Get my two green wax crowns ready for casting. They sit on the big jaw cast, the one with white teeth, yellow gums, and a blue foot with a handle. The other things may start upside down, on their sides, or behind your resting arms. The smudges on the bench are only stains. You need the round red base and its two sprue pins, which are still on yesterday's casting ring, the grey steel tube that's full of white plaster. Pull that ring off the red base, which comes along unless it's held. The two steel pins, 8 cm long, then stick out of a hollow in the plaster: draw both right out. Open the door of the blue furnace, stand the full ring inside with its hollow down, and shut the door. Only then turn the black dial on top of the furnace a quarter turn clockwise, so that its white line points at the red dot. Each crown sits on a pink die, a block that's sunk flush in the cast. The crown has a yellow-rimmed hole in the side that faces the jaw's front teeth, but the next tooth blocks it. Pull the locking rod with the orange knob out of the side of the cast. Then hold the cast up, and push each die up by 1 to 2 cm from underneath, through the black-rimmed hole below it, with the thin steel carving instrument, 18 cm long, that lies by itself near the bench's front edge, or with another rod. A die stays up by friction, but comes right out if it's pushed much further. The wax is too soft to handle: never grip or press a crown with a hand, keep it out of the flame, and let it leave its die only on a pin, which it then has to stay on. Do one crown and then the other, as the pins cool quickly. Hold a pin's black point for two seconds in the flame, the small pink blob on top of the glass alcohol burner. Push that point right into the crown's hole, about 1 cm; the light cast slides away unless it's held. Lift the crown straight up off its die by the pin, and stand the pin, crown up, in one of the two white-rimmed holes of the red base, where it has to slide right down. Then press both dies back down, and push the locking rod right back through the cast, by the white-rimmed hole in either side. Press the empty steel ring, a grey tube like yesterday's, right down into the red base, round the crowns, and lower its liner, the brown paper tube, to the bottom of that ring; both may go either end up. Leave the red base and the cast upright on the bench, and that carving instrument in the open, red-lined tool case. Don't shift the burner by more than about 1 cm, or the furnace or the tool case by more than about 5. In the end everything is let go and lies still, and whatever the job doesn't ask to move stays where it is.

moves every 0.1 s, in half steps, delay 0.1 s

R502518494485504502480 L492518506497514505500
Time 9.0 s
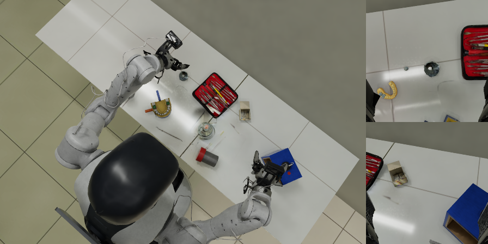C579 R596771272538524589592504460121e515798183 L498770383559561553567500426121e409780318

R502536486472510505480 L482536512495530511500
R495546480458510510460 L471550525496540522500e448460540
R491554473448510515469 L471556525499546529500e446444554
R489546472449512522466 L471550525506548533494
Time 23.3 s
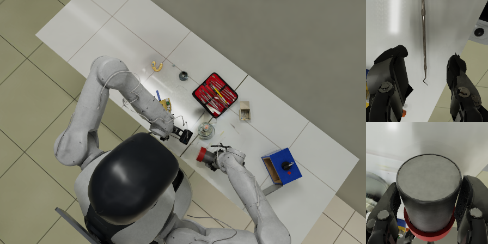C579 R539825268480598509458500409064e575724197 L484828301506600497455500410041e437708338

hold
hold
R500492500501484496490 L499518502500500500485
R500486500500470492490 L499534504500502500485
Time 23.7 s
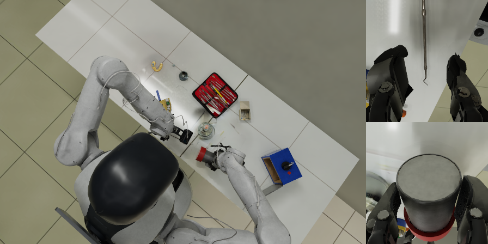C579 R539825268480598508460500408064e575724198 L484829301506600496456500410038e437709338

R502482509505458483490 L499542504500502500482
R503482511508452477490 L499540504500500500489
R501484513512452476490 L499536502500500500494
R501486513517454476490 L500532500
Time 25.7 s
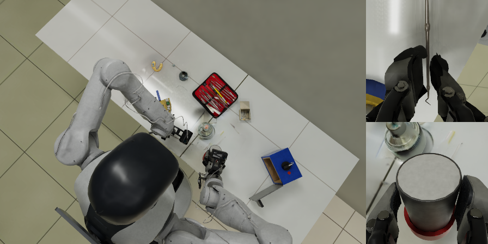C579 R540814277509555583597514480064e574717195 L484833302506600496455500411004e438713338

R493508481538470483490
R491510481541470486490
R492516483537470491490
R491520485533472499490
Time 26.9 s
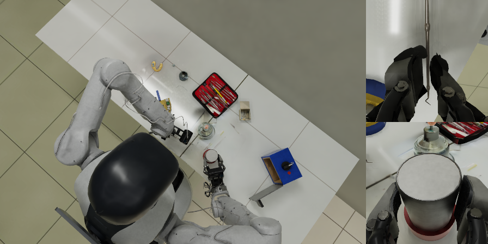C579 R537820274481514597598502519064e575737197 L484833302506600497455500411004e438712338

R499504496
R499504496
R499504496
R499504496
R499504496
R499504498
R499504498
R499504498
R499504498
R499504498 L513480514505500495497
R499504498 L528462528512502493497
R499504498 L549448548517504490497
R499504498 L564442563518506488497
R499504498 L574448573518508488497
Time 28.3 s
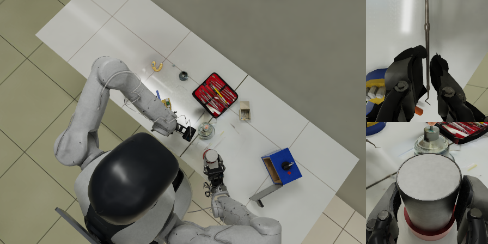C579 R537820274481513597598502519064e575737197 L489827307510599504454508412004e438708337

R499504498 L576458578518508488497e496492499
R499504498 L578476579518510488497e504510501
R499504498 L581492577516510488497
R499504498 L582508573516514488497
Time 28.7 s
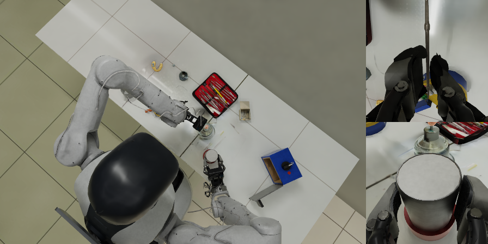C579 R537820274481513597598502519064e575737197 L507818325520596517448526418004e439705336

R499504498 L580518571518516488497
R499504498 L580532567517514490497
R499504498 L581538563515516490497e533560492
R499504498 L576542555516516488497e529566493
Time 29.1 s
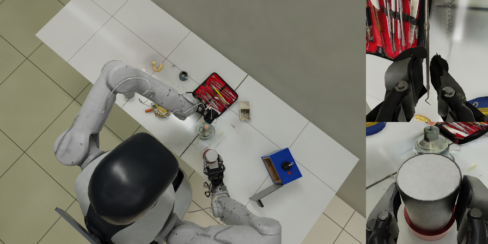C579 R537820274481513597598502519064e575737197 L524821340532591526442541430004e447711333

R499504498 L572544548514514487497
R499504498 L552540530511514490497
R499504498 L531536523508510492497
R499504498 L512536509505506495497
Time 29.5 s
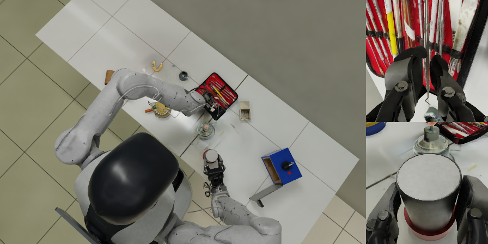C579 R537820274481513597598502519064e575737197 L538828348543585531439553441004e452721331

R499504498 L501538502
R499504498 L496524499
R499504498 L498510499
R499504498
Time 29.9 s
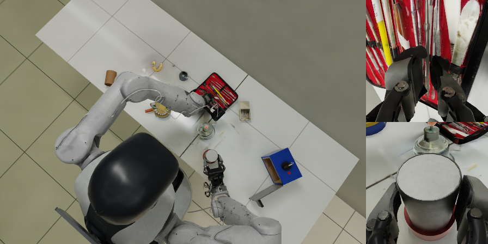C579 R537820274481513597598502519064e575737197 L539833349545584532439554443004e454726330

R499504498 L498504499
R499504498 L499504498
R499504498 L499504498
R499504498 L499504498
R499504498 L499504498
R499504498 L499504498
R499504498
R499504498
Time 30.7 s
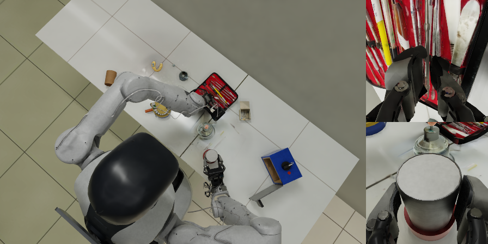C579 R537820274481513597598502519064e575737197 L539833349545584532439554443004e454726330

R499504498
R499504498
R499504498 L500502500500500500517
R499504498 L500502500500500500517
R499504498 L498502499498500501512
R499504498 L493506494
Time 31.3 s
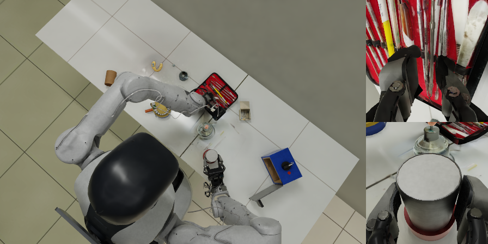C579 R537820274481513597598502519064e575737197 L540832350545583533439556443016e454726330

R499504498 L491508494
R499504498 L491508494
R499504498 L493508494
R499504498 L493508494
R499504498 L491508494
R499504498 L479484484
R499504498 L469462477
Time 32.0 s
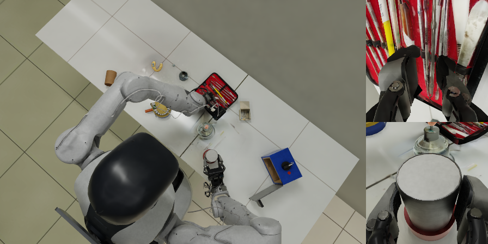C579 R537820274481513597598502519064e575737197 L539832349545584532439554443018e452725331

R499504498 L463448461482498489509
R499504498 L457446445465496476509
R499504498 L444460423459494475521
R499504498 L444470407461492475517
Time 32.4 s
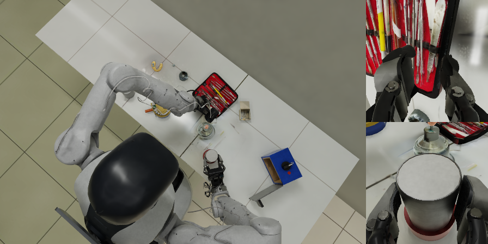C579 R537820274481513597598502519064e575737197 L530824339553583518445550433030e441718337

R499504498 L445482394462494478524e408528534
R499504498 L448490393464494478516e412544526
R499504498 L451498388462496478523
R499504498 L456502385464498478516
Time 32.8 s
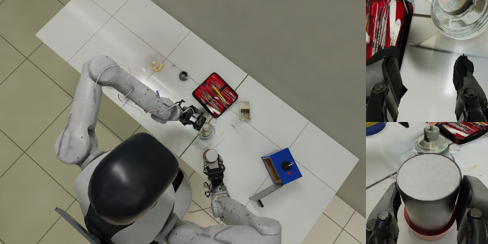C579 R537820274481513597598502519064e575737197 L520820318567575500456539419059e424723344

R499504498 L464508385464498478525
R499504498 L469512382462500478518
R499504498 L489518385460502473527e470594488
R499504498 L505524389456504470519e483608477
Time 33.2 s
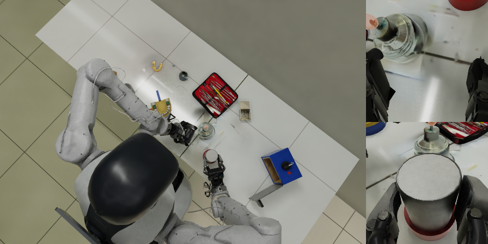C579 R537820274481513597598502519064e575737197 L515821295579558482462524411089e416735344

R499504498 L528532416456504472510
R499504498 L548536436459506475500
R499504498 L552528468470502480500
R499504498 L543522485479500486500
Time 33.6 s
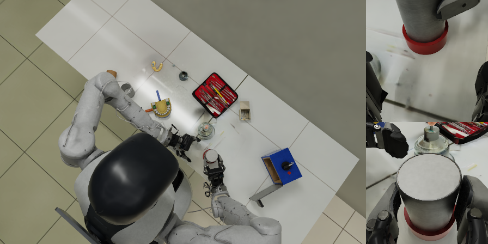C579 R537820274481513597598502519064e575737197 L522826278588532464461505408103e417754338

R499504498 L525512498489498495500
R499504498 L508506502
R499504498
R499504498
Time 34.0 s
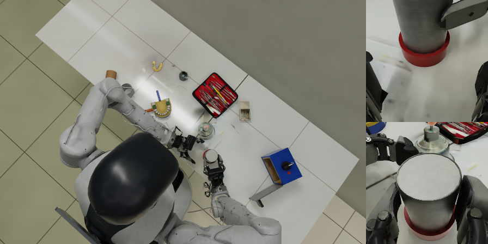C579 R537820274481513597598502519064e575737197 L526828277589526463462500408103e421760334

R499504498
R499504498
R499504498
R499504498
R499504498
hold
R499504498
hold
R499504498
R499504498 L522504494501500498494
L546510490501500498494
R499504498 L553512481500500500495
R499504498 L548512482
R499504498 L542510480
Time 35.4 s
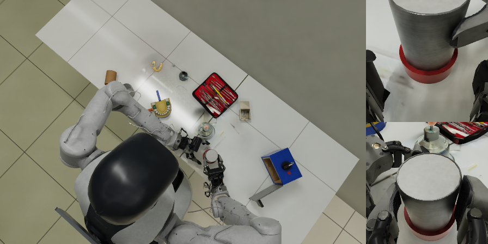C579 R537820274481513597598502519064e575737197 L533829275589526463462500407098e426762332

R499504498 L538510483
R499504498 L522508489500502500460
R499504498 L507504496500500500460
L500502500500500500460e495508497
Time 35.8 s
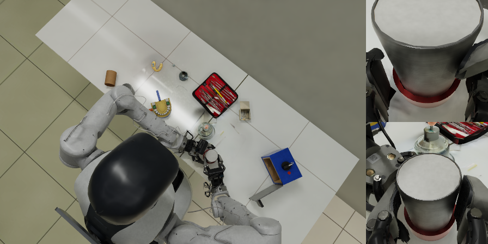C579 R537820274481513597598502519064e575737197 L540831272589526463461500408080e431764328

L500500500500500500460
L500500500500500500460
L500500500500500500460
hold
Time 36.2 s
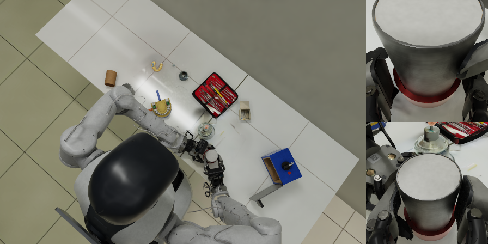C579 R537820274481513597598502519064e575737197 L540831272589526463461500408076e431765328

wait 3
R499494498
R499484498
R501470498e503478474
R501458502e502474469 L501500504
R500444506 L501502504
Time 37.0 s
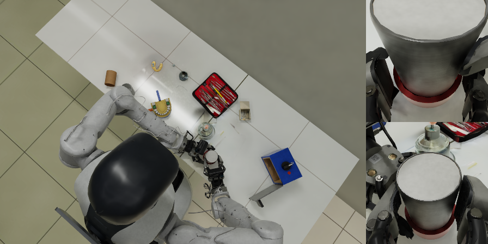C579 R537818273481516597598502519064e575734194 L540831271589526462461499408076e431765328

R500438506
R500438506 L501502502500498500521
R500442506 L500500500500500500521
R498460506 L475492508500500500517
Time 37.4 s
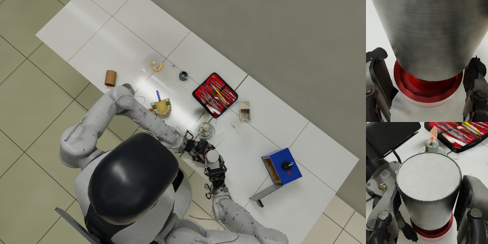C579 R537809273481517597598502518064e575727189 L540831272589526463462500408086e430765328

R498478506e497496487 L450486516
R499488504 L447486519
R500486506 L457484513
R498486508 L478488505
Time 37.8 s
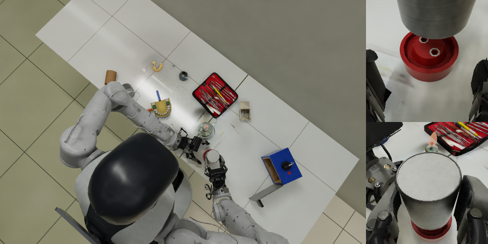C579 R537807273482517597598502518064e575725187 L533830275589526464462500407095e424763332

R498486508 L492494498
R498486508 L499496496
R498486508 L499498496
R498486508 L499498496
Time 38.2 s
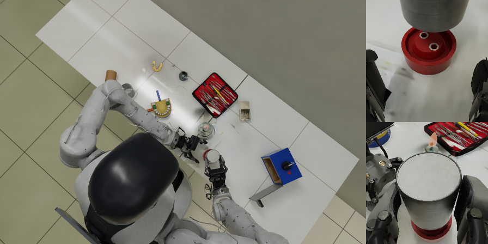C579 R537806273481516597598502518064e575725187 L530829276589526463462499407095e422761333

R499490504 L499498496
R499494502 L499498496
L499498496
hold
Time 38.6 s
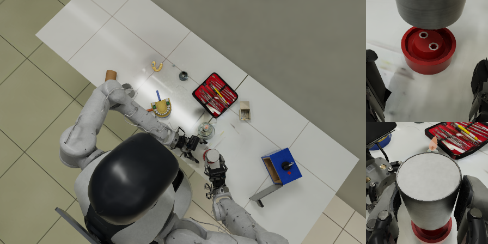C579 R537805273481515597598502519064e575725187 L530829276589526463462500407095e422761333

hold
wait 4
R506494510498502516490 L485482510499490502486
R511488520494504531490 L468464520499480504486
R515482543487506542490 L459444545498476506468
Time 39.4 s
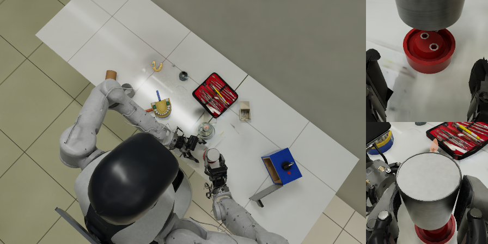C579 R537804275481515597598511518064e575724187 L528826277591527468467500406087e419760334

R515478562484506554490 L460430566498476508475
R510472579485504556490 L473424586500476508466
R512478586485506556490 L481424594501478511478
R511476590489506557490e503508534 L488426600503478511479e434446514
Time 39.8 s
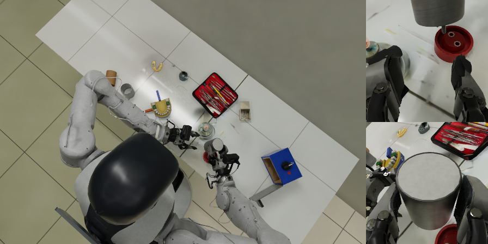C579 R540801288479519596586551508064e575722190 L520814292593533484483497401046e406751340

R509480589489504557490e502514538 L491426603505478512489e440450509
R511482590493504558490 L493428597503480511494
R509482589499504558490 L496428592503482511500
R506490578501506560490 L496446569502486507500
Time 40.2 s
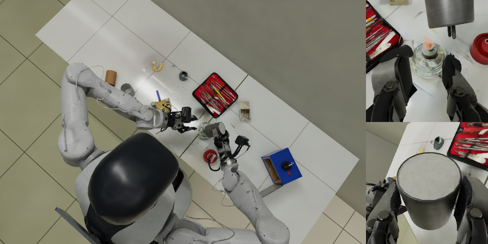C579 R543796306476515596555583501064e575724199 L518800312590543498499499400031e396740342

R504496569501506560490 L497458549501492502500
R500500554502504556490e497560520 L498482524
R498500545503504552490e496570501 L502490509
R502502530503506542490
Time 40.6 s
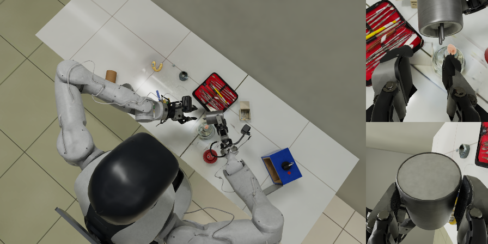C579 R544795319475505597515599499064e574732208 L518793320589545503504500400031e392735342

R499500520501504529490
R495500509500500515490
R497498503e498516491
Re501512490
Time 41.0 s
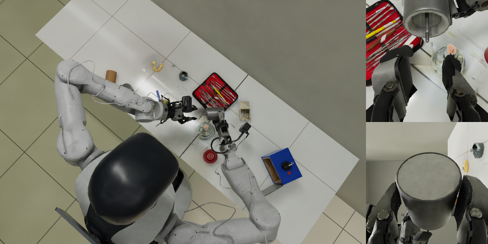C579 R544795323477501597498600499064e574738208 L518793320589545503504500400031e392735342

hold
hold
hold
L515502500500498506489
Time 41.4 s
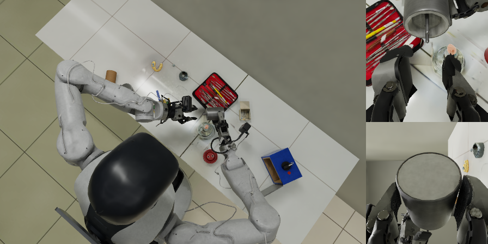C579 R544796323477500597498600499064e574739207 L518793320589545503504500400031e393735342

L531504502500496515489
L538496504501498511488
L536494505501498504493
L528500505
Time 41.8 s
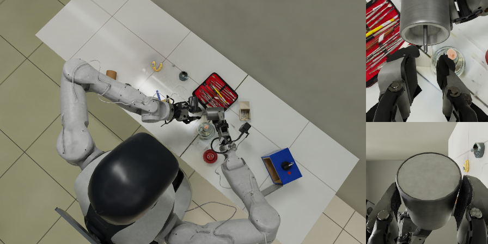C579 R544795323477500597497600499064e574739207 L523794320585552504505499400017e399735343

L524500504
L513500506500500500485
L505500503500500500485
L499500502500500500495
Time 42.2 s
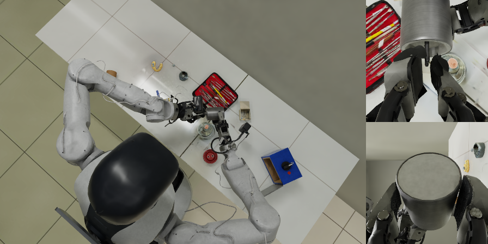C579 R544795323477500597497600500064e574740207 L527794320585552505506499400005e403735344

hold
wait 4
L485500500
L471500501
L457500499
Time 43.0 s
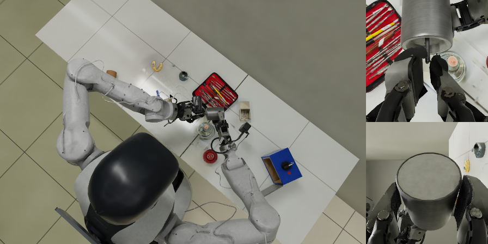C579 R544795323477500597497600500064e574740207 L525794320585552504506499400004e401735344

L451502497
L441502497
L433502497
L445504498
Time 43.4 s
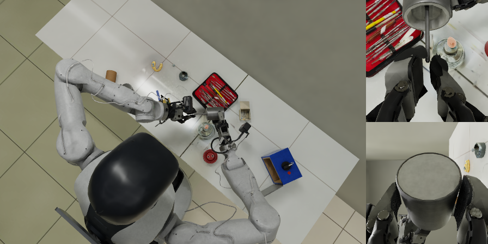C579 R544795323477500597497600500064e574740207 L514793320585552505506500400004e391733342

L460504496
L480504497
L492504498
hold
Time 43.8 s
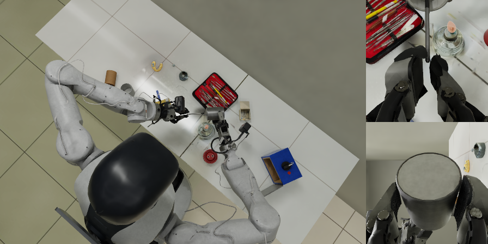C579 R544795323477500597497600500064e574740207 L508794319585552505506499400004e384732340

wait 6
L490520483
L481538464
L466564441498504501497
L460578431498506501497
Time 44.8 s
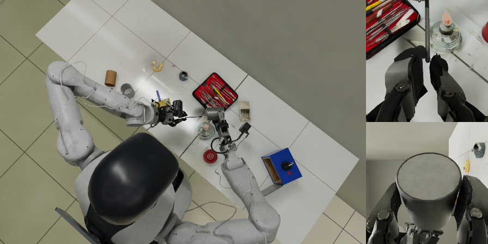C579 R544795323477500597497600500064e574740207 L506797316585552505506500400004e384733340

L455594434495496509497
L458598439496488515497
L466596435496480524497
L470594434495472528497e557596480
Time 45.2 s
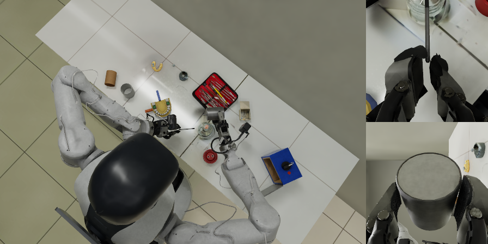C579 R544795323477500597497600500064e574740207 L497817303581557509512500401004e388744338

L479576440494478523497e541590471
L485562457493482517497
L495544480498490508497
L496538491497496503497
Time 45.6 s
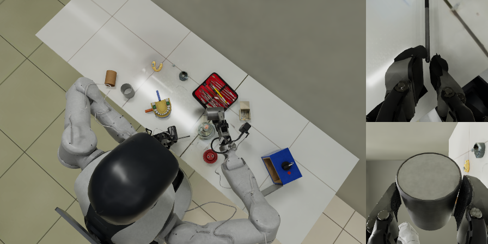C579 R544795323477500597497600500064e574740207 L493831294570569519526500403004e395760333

L501518502
L501504502e492508492
Le491506494
hold
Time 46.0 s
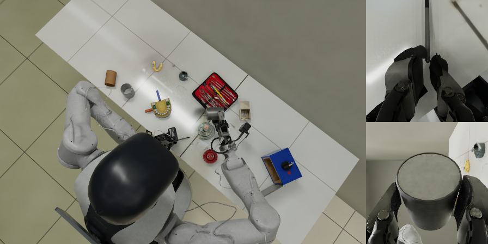C579 R544795323477500597497600500064e574740207 L493834293570569519526500404004e394764331

hold
hold
L500500500500500500514
L500500500500500500512
L500500500500500500509
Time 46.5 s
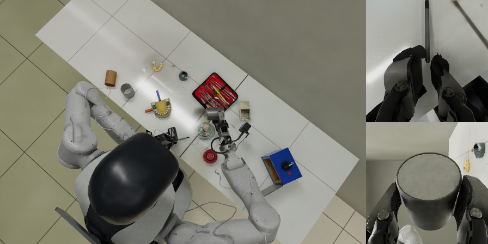C579 R544795323477500597497600500064e574740207 L492834293569569519527500404010e394764331

hold
hold
hold
L493482502499500498500
L485462502499502496500
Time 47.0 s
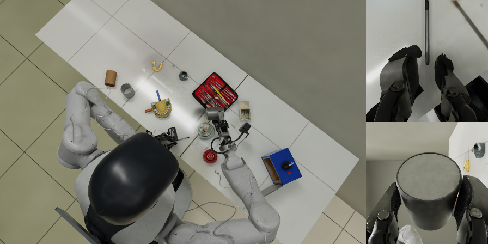C579 R544795323477500597497600500064e574740207 L492834293570569519527500404015e393763331

L508446523503508490500
L535440540502514486500e465470505
L558428563503514480508e465470505
L564426571501512480508
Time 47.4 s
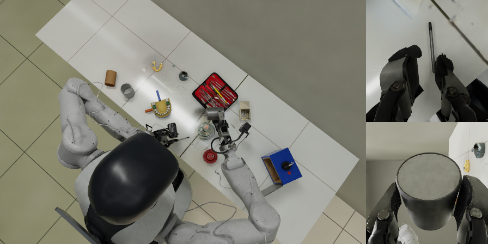C579 R544795323477500597497600500064e574740207 L496823298576564513518498402016e387757333

L567422574503512480511
L568416578506512479507
L565418573507508481506
L562424572508504484500
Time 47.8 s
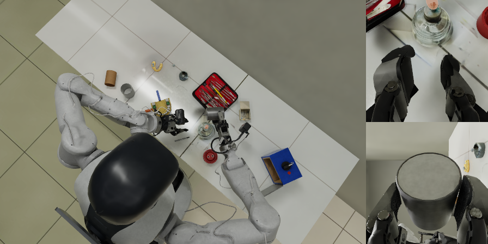C579 R544795323477500597497600500064e574740207 L509808310585552505508497400028e385751335

L549442550506506487500
L536458536505504491500
L520478520
L509490506e501508498
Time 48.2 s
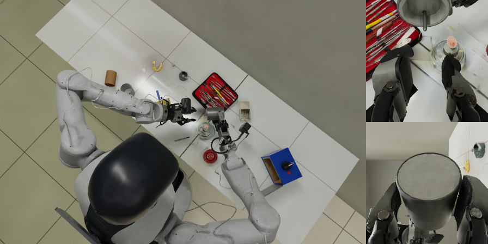C579 R544795323477500597497600500064e574740207 L517799319589546504504499400030e387748337

Le497508495
hold
hold
hold
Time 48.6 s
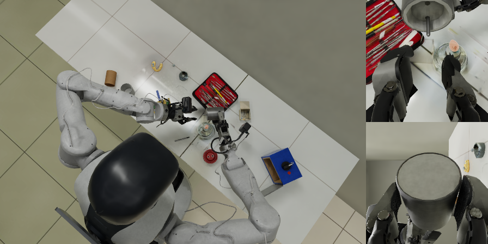C579 R544795323477500597497600500064e574740207 L518797320589545504505500400030e387749337

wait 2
L515508500498498506490
L531514500499496512490
L537506502499496510488
L534500503500498506493
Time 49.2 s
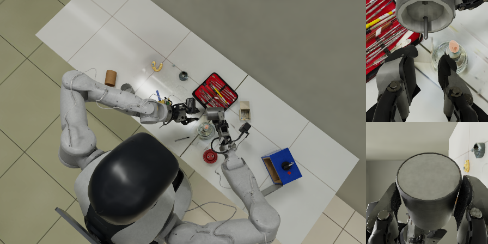C579 R544795323477500597497600500064e574740207 L520800319586550505506499400022e391751337

L530498506
L527496507
L515498506500498500485
L505498503500500500485
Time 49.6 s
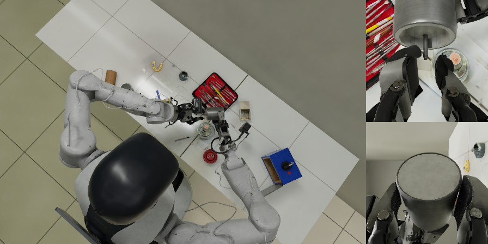C579 R544795323477500597497600500064e574740207 L526800320585553505507499400010e398752338

L501498502500500500495
hold
hold
hold
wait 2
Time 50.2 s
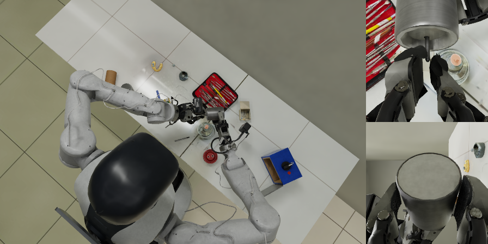C579 R544795323477500597497600500064e574740207 L527800320585553505507499400004e399752338

L485496500
L471498499
L457498497
L450500495
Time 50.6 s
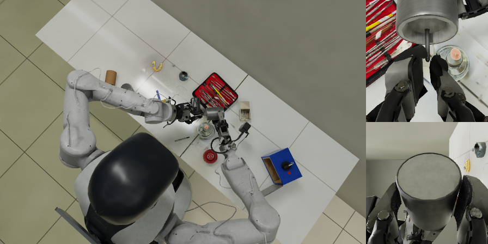C579 R543795323477499597497600500064e574739207 L523800320585553505507499400004e395751338

L439502494
R513504499 L429504494
R513502499 L441506495
R500500500 L458506495
